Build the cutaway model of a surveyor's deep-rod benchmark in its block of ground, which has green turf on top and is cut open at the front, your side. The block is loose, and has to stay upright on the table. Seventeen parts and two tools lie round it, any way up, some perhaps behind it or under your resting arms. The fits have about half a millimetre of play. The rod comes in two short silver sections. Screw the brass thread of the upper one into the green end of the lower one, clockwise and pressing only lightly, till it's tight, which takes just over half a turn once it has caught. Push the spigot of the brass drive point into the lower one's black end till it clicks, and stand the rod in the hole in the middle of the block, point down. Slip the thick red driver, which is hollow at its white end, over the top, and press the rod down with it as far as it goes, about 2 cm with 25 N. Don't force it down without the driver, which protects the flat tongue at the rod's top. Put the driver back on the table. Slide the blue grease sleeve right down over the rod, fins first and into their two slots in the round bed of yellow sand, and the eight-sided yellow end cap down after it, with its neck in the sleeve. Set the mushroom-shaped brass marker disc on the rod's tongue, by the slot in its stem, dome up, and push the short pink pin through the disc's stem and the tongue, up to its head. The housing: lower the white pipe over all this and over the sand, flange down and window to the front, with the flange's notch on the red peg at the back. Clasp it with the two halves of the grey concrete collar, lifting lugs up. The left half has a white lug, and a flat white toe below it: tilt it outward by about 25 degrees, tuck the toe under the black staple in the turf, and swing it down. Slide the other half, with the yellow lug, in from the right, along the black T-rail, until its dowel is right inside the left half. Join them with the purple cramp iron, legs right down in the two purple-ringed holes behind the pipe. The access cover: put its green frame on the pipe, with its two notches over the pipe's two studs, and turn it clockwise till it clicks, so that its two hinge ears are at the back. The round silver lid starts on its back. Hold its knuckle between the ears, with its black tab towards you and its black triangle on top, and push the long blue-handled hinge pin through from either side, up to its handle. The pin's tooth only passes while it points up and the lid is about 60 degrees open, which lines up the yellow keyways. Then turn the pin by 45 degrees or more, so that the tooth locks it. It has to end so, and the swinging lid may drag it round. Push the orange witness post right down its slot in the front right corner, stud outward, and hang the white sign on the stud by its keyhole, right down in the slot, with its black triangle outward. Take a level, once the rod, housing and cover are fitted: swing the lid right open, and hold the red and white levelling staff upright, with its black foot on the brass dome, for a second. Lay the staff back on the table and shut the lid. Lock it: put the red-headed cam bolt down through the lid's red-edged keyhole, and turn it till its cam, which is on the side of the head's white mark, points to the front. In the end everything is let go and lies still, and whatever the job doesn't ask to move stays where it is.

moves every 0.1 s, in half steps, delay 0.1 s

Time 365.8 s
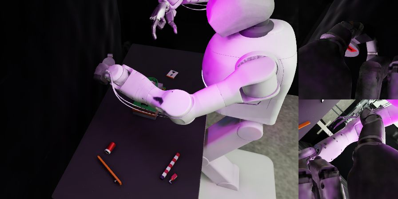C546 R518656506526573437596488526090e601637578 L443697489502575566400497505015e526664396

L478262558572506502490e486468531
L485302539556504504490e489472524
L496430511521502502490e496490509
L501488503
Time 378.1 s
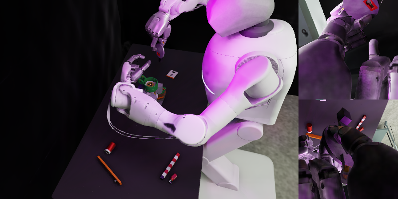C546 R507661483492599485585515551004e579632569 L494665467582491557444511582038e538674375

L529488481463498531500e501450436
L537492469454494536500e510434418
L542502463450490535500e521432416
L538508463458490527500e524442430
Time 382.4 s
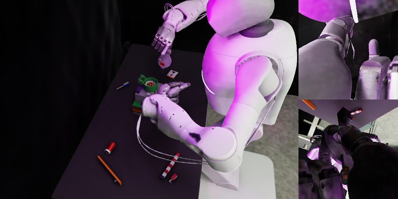C546 R511673478466582454542557571003e589640574 L540684447594499534475565571038e553658346

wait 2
L500498500e500500500
L500494504502498494500e497500501
L499490513503496486500e497502503
L495486518503494480500e493504506
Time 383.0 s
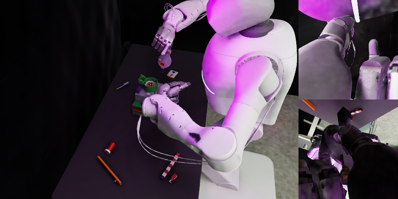C546 R511673478466582454542557571003e589640574 L540684447594496534477566572038e552658346

L494482521505490476500e493504506
L491480524505488470500e493504508
L487480527505490465500e489506511
L485480528503490463500e487506512
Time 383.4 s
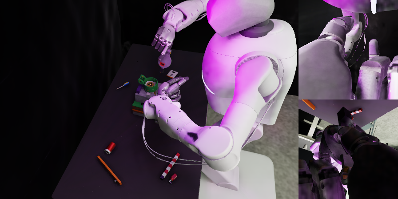C546 R511673478466582454542557571003e589640574 L538680452588476540485567573038e551658347

L480482529501488458500e489504511
L476486529500488455500e489504513
L472490528498488454500e487504512
L471494525498490454500e487504512
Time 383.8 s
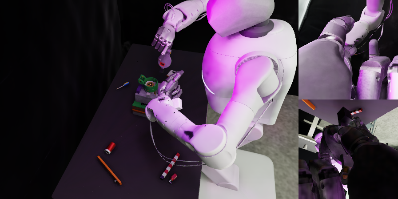C546 R511673478466582454542557571003e589640574 L534676458572449547501568573038e548660350

L470500523497492452500e489504513
L470504523496492454500e489504513
L471508521496492455500e489502513
L471512519495494457500e489502511
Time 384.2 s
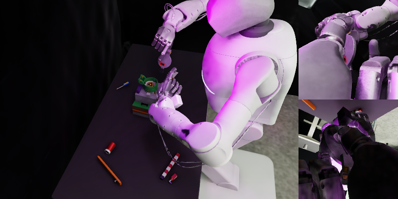C546 R511673478466582454542557571003e589640574 L527676463546428552520566572038e546660353

L475514516493496461500e489502511
L478514513495496464500e492500510
L481514512497496469500e492502510
L484514509497498475500e493502508
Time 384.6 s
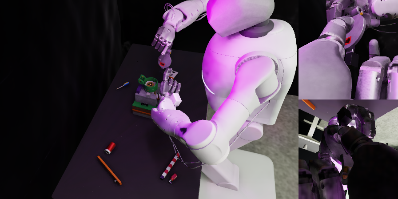C546 R511673478466582454542557571003e589640574 L522679466522420556536560571038e544661355

L489510506498498484500e496500505
L494506504499500491500e497500503
Le499500502
hold
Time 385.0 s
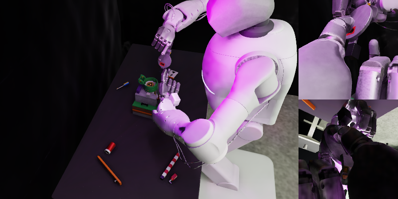C546 R511673478466582454542557571003e589640574 L520681467513419558542557571038e543661356

hold
hold
hold
L500494504503496499485
L500490511507494498485
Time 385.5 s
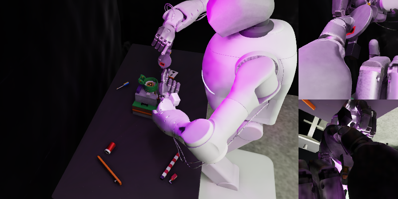C546 R511673478466582454542557571003e589640574 L520680468512419557542557571035e543661356

L502488516511494498487
L504484519513494499494
L504480517507498498500
L503476514
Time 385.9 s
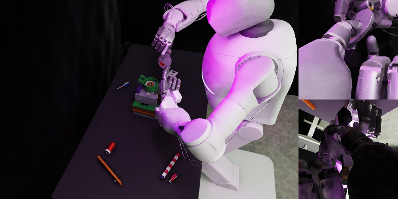C546 R511673478466582454542557571003e589640574 L520678471509415552540551577018e542663358

L501478513
L500484511500498500493
L500488506500498500492
L501494503500500500488e492490503
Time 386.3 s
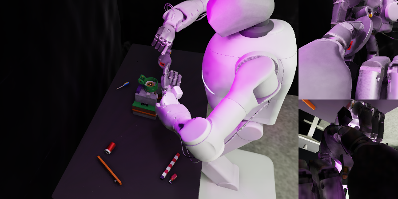C546 R511673478466582454542557571003e589640574 L521674473508415552540550577011e541663359

L500498500500500500493e492492503
hold
hold
hold
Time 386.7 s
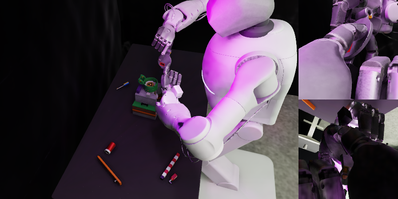C546 R511673478466582454542557571003e589640574 L521673474508415552540550577004e540662359

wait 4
R500500500500500500514
R500500500500500500507
R500500500500500500511
R500500500500500500508
R500500500500500500505
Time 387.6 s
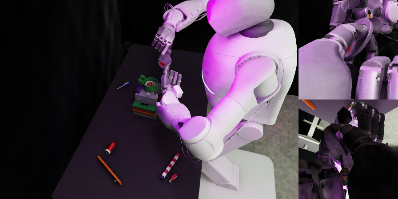C546 R511673478466582454542557571012e589640574 L521673474508415551540550577004e540662359

hold
R495492509
R492486516
R490482520e503480503
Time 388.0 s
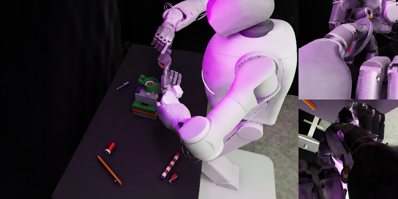C546 R510672479466582454542557571014e589640574 L521673474508415552540550577004e540662359

R490482520e501478503
R490482520
R490484520
R492486516
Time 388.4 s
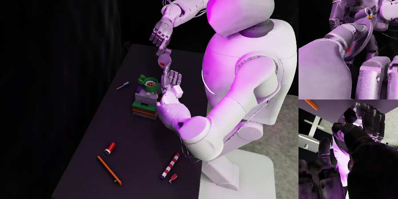C546 R508668484466582454542557571014e590637574 L521673474508415552540550577004e540662359

R492486516500500500515
R491482518500500500515
R490482520500500500508
R492488514
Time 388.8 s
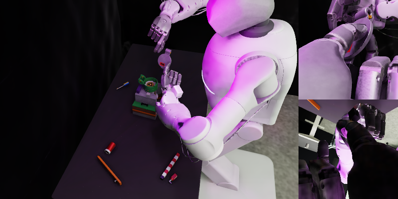C546 R506664488466582454541557571028e590635574 L521673474508415552540550577004e540662359

R498496506e500484500
Re500486500
hold
hold
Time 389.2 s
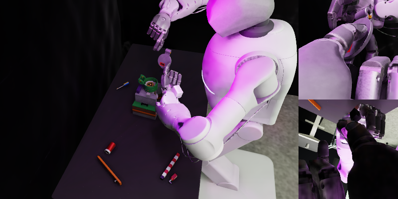C546 R506664489466582454542557571028e590634574 L521673474508415552540550577004e540662359

R494500498496502499500e496502499
R484504492488508493500e489504496
R467512485477516487500e479508492
R449522483469524480500e469512486
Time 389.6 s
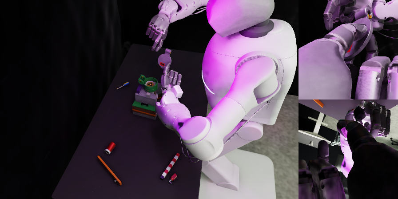C546 R503664487467580450547560565028e588634574 L521673474508415552540550577004e540662359

R434534483463532473500e462514481
R420550491461542468500e457518477
R411570504462552464500e454522474
R407594520464560460500e454526470
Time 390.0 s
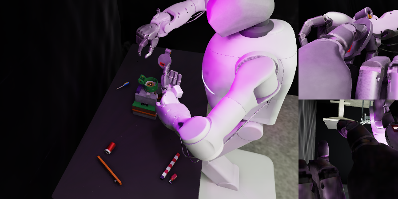C546 R487673486467571438574561530028e580638570 L521673474508415552540550577004e540662359

R411616537468564456500e453528465
R422636552475568454500e454528463
R440648563480570456500e457530460
R460652572487570456500e460530459
